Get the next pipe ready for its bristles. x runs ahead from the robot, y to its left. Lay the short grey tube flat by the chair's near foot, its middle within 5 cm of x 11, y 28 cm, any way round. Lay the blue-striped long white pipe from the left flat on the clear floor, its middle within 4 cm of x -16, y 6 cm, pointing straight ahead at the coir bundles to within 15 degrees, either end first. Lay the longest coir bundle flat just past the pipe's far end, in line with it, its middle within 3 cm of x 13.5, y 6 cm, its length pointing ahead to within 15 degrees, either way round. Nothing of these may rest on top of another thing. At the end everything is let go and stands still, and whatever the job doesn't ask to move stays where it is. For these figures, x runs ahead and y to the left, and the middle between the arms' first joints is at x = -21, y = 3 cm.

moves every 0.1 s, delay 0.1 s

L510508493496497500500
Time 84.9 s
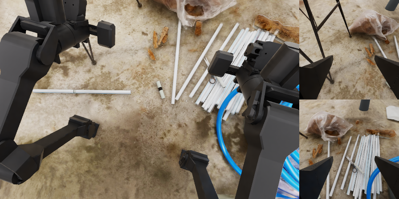C581 R566603299522563574596500472087 L457604331525563573595498470087

L520517487491495500500
L531527479486492500489
L535531476484490500489
L540536472482488499492
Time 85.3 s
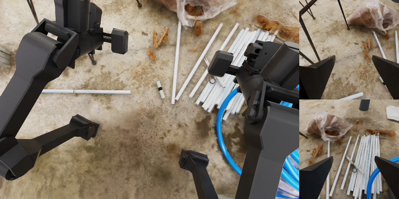C581 R566603299522563574596500472087 L468613323518575563598494479073

L542539471481487500495
L544540470480487500490
L545540470480488499495
L544542470480488499489
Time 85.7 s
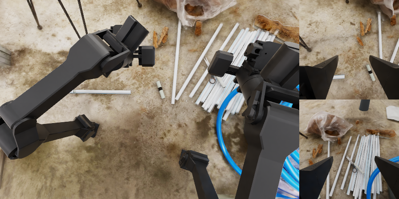C581 R566603299522563574596500472087 L485630310507590543600493500058

L544543470480487499495
L542544471480487499492
L540544472481488500500
L534540476483490500500
